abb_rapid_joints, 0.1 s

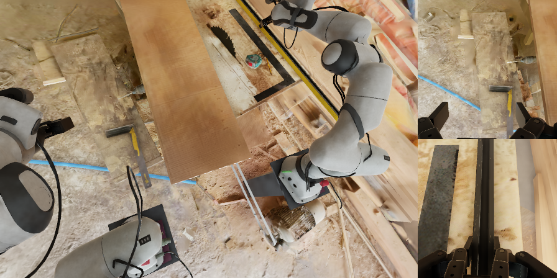R joints -27 62 17 -68 -2 149 -32, 825 -582 32, 40 10 -91, 19 -98 -3, 30. L joints 5 -65 7 -160 1 127 7, 356 441 406, 52 -2 -85, 1 -100 3, 88. Camera 67 186 969, 21 -22 -95, -35 -93 14
T_ROB_R: MoveAbsJ [-27.4,61.8,17.4,-68.3,-1.9,149.1,-31.6], vmax, fine, tool0;
T_ROB_R: g_MoveTo 29.8;
T_ROB_L: MoveAbsJ [4.6,-64.5,6.7,-160.5,0.5,127.0,7.4], vmax, fine, tool0;
T_ROB_L: g_MoveTo 88.4;

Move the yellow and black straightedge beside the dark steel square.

T_ROB_R: MoveAbsJ [-27.2,62.9,17.5,-67.0,-1.7,149.3,-32.1], vmax, fine, tool0;
T_ROB_R: g_MoveTo 0.1;
